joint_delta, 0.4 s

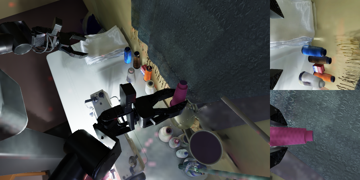R joints 20 -23 20 -128 2 21 -30, 460 -194 374, 99 -9 -12, -4 -95 32, 48. L joints 42 7 22 -107 3 2 -31, 275 339 152, 80 -21 -57, -27 -96 -3, 103. Camera 243 -290 862, 19 36 -92, 89 -46 0

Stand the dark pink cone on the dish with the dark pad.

R511538442560464395457454
